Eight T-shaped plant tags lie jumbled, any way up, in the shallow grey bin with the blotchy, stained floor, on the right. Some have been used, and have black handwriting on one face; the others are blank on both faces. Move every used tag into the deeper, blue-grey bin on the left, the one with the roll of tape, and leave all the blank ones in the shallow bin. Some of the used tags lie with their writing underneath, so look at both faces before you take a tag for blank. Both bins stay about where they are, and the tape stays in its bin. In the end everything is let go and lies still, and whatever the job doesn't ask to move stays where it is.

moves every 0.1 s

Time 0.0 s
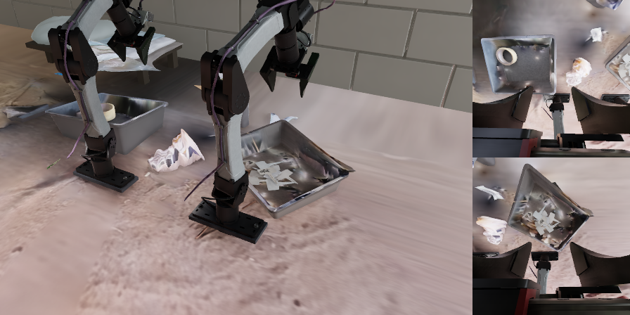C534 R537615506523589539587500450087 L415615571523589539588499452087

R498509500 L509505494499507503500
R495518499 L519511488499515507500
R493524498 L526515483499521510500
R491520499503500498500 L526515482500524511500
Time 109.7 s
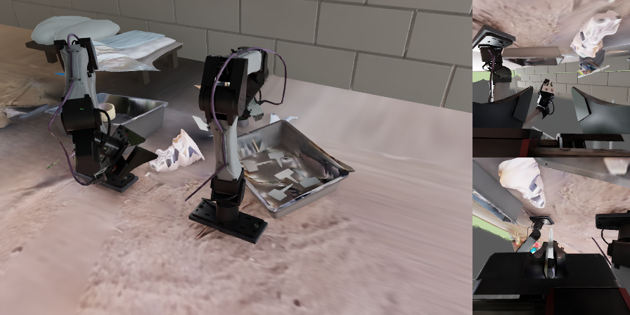C534 R479643506445582514541541419011 L436651484561568541450493586087

R468465497503496517490
R482474497502499511490
R486478497501500509490
R488480497501500507490
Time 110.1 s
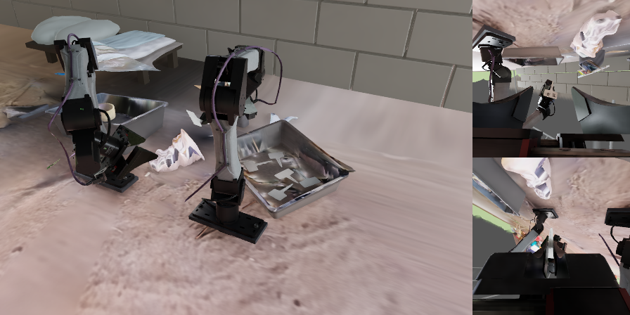C534 R475640506439578514539545420011 L436651484561568541450493586087

R488480498501500507490
R490483498501500505490
R493488497501500504490
R496494497
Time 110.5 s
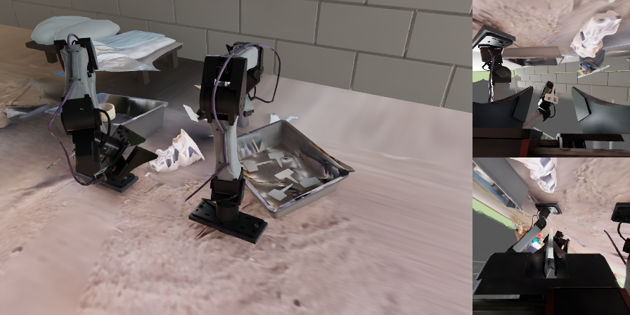C534 R473636506435575514537548420011 L436651484561568541450493586087

R498497498
hold
hold
hold
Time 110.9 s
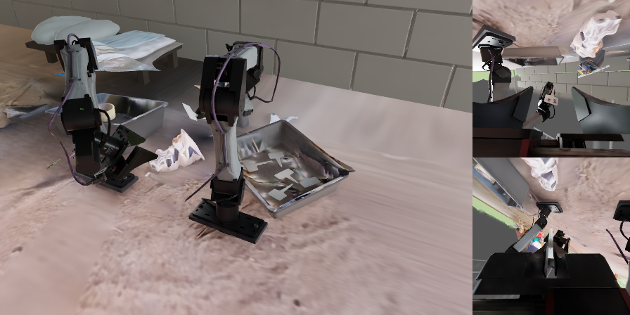C534 R472635506435574515537548420011 L436651484561568541450493586087

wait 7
R495502504504494496490
R490503507509488492490
R487504511513484489490
R489504517516483487490
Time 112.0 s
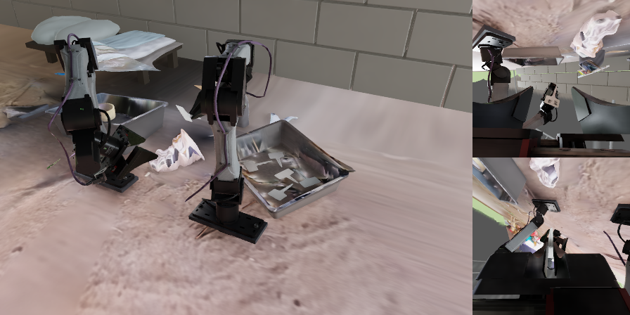C534 R467635506436576511548550428011 L436651484561568541450493586087

R491506520518482486490
R491507521518481486490
R491510523518481486490
R491510524518481486490
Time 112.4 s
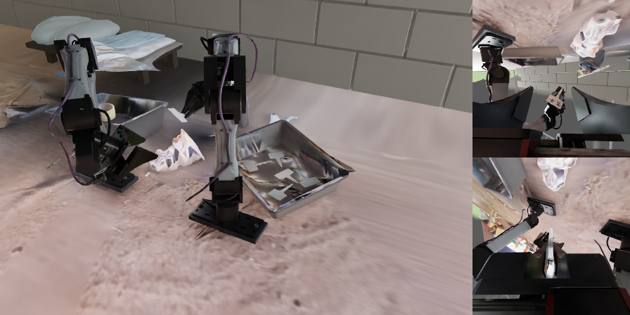C534 R461635508442581511566554448011 L436651484561568541450493586087

R491510525519481486490
R491509526520481486490
R491509527520481486490
R490509528521481487490
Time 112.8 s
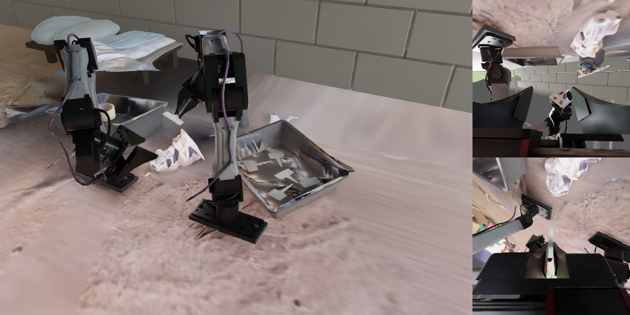C534 R456636511449585511580552470011 L436651484561568541450493586087

R490509529521481487490
R489509529522481487490
R488508530522481487490
R487507531523481488490
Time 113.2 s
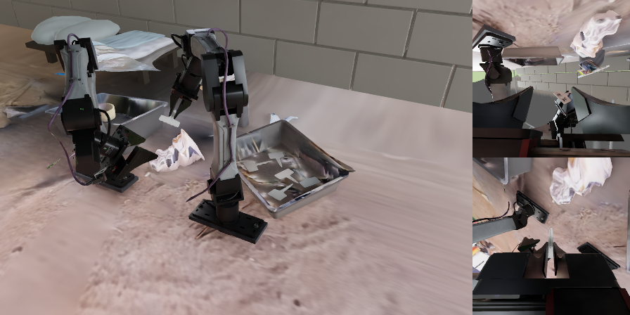C534 R451637513454588515588547496011 L436651484561568541450493586087

R487506533523481488490
R487506534524481488490
R486505535524481488490
R485505535525481489490
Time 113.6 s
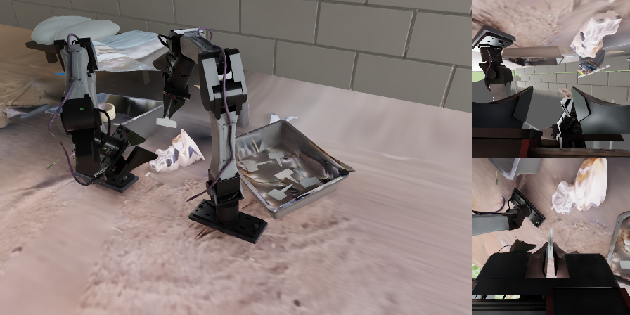C534 R446639517458589520590538521011 L436651484561568541450493586087

R484504536525482489490
R483504536525482490490
R482503537526482490490
R481502538526482490490
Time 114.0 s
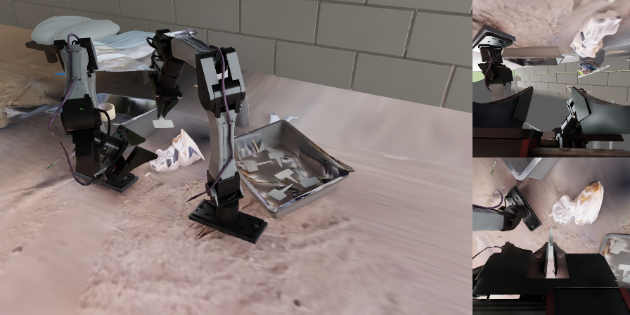C534 R440640520460587527586525545011 L436651484561568541450493586087

R480502538527482490490
R479502538527482490490
R478502539527482491490
R478503539527483491490
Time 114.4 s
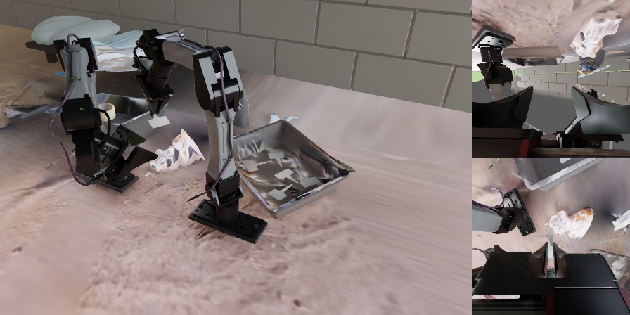C534 R433640525459584536576509564011 L436651484561568541450493586087

R478505538527483491490
R478507537527483491490
R475509540527484491490
R471508544527485492490
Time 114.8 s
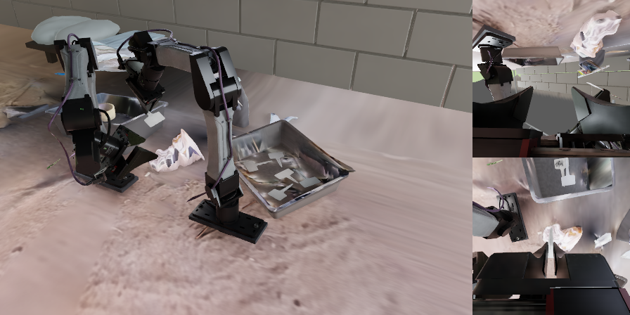C534 R426640530456578544562491578011 L436651484561568541450493586087

R468506549523489494490
R467504552520492496490
R467500555517496498490
R465490558516499501490
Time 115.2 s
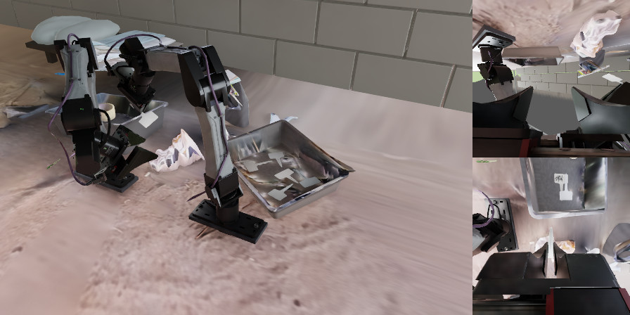C534 R418645539456576547554480582011 L436651484561568541450493586087

R464485557515500503490
R465486555513501503490
R467491553511501502490
R468495552510502501490
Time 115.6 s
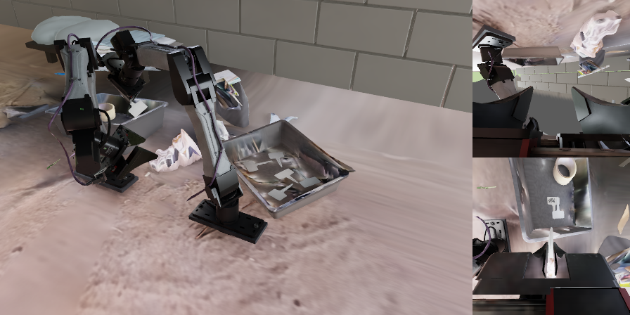C534 R407641553452571552554476581011 L436651484561568541450493586087

R471501550508502500490
R474507547507502499490
R477517543505502498490
R480526541504502497490
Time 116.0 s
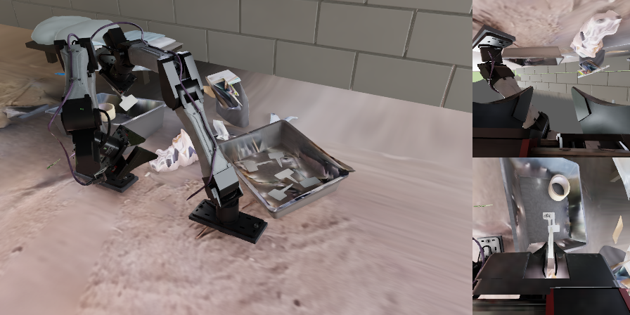C534 R397642564450568555554475580011 L436651484561568541450493586087

R483535538503502497490
R485540536503502496490
R488543534503502496490
R488543533503502497490
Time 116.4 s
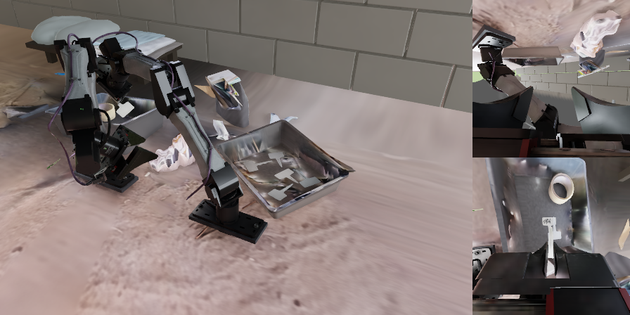C534 R392653570452570553553475581011 L436651484561568541450493586087

R492544530503503497490
R494545527503503496490
R496544525503502496490
R497539524504502497490
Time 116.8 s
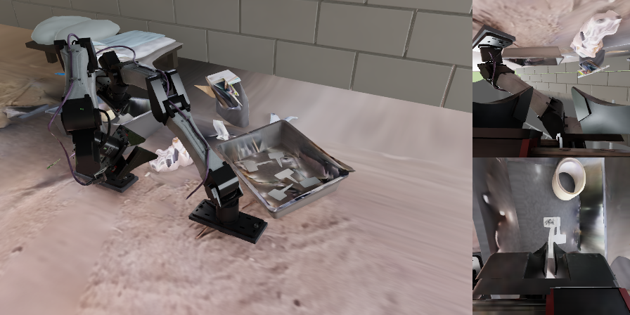C534 R390667573455574550552477582011 L436651484561568541450493586087

R498533523504502498490
R499521522506502499490
R498518523506502500490
R498516523506502500490
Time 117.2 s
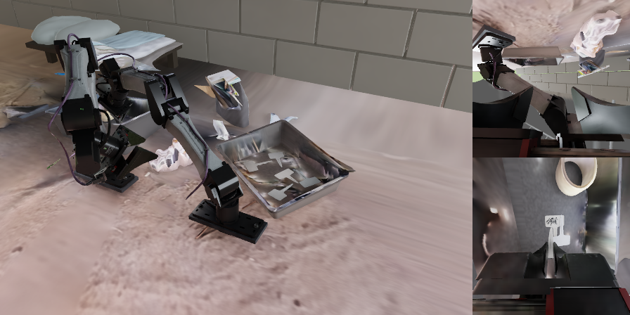C534 R389672573456576548552478583011 L436651484561568541450493586087

R498519523506502500490
R499521521506502499490
R500520520505502499490
R500520520506502499490
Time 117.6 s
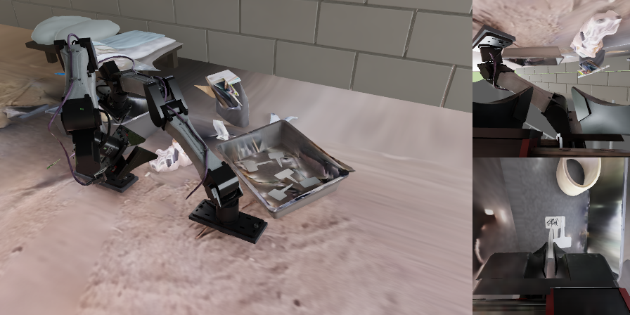C534 R389675574456576548552478583011 L436651484561568541450493586087

R500520521506502499490
R500519520506502499490
R501518520506502499490
R501515520506502499490
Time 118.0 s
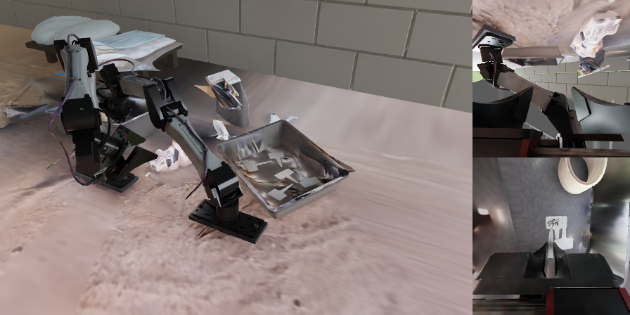C534 R389678574457577547552478583011 L436651484561568541450493586087

R501511520506502500490
R501510520506502500490
R501509520506502500490
R500509519506502500490
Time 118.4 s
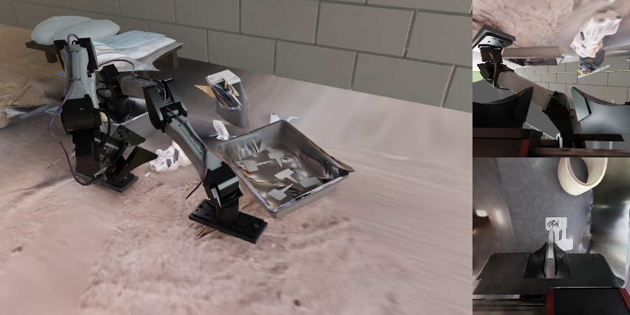C534 R388679575457576548551477583011 L436651484561568541450493586087

R500509516506502500490
R502505512504502500490
R502503510504502500490
R503504505
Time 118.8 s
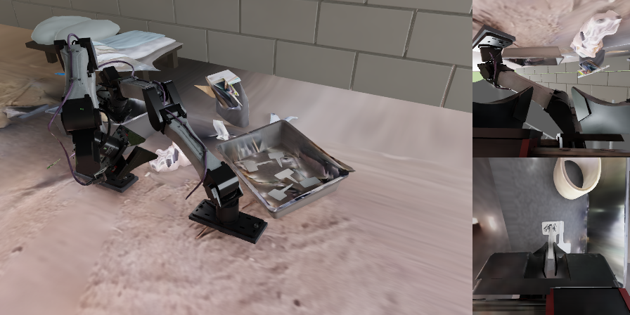C534 R387679578457573552552474581011 L436651484561568541450493586087

R504504503
R504505500
R503506497
R503505496
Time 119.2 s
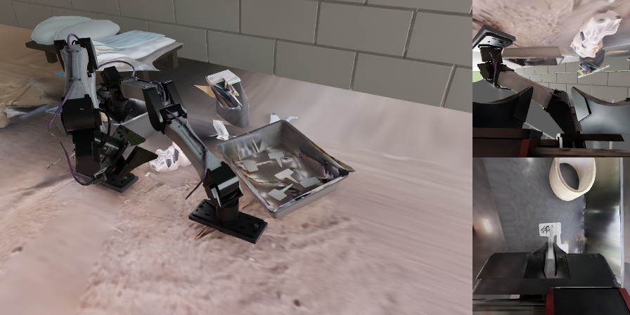C534 R387679579457572554553472580011 L436651484561568541450493586087

R503505496497500498490
R503504495497500498490
R503504495497500498490
R503504495497500498490
R503504496497500498490
R503503496497500498490
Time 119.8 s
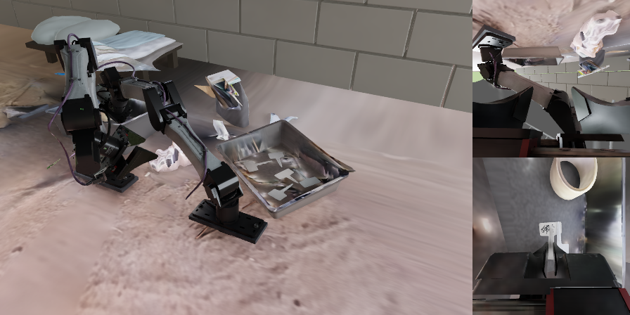C534 R388680579457573553553473580011 L436651484561568541450493586087

R502502497
hold
hold
hold
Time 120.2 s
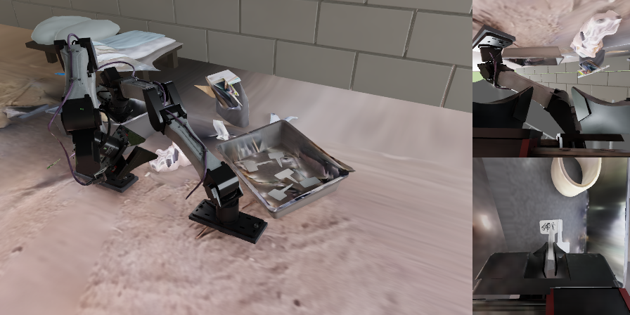C534 R389681578458575552553473581011 L436651484561568541450493586087

hold
hold
R498500501501500501519
R498499501501499501519
